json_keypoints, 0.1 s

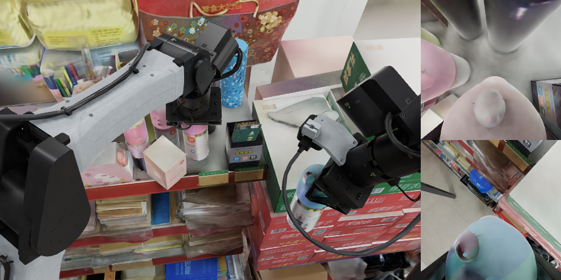R 187 -171 196, 30 29 -91, 69 -72 0, 59. L 395 21 156, 42 -2 -91, -9 -100 -2, 57. Camera -62 48 670, 61 -8 -79, -13 -99 0
{"right": {"points": [151.4, -205.5, 304.8, 159.6, -142.5, 195.6, 214.6, -199.4, 195.5]}, "left": {"points": [344.2, 24.3, 265.0, 391.5, -16.9, 155.7, 398.6, 59.8, 157.0]}}

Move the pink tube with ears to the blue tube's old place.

{"right": {"points": [151.4, -205.5, 304.6, 163.5, -146.5, 195.4, 210.7, -195.4, 195.4]}, "left": {"points": [344.4, 31.2, 260.6, 393.0, -3.8, 151.5, 397.1, 62.5, 152.3]}}
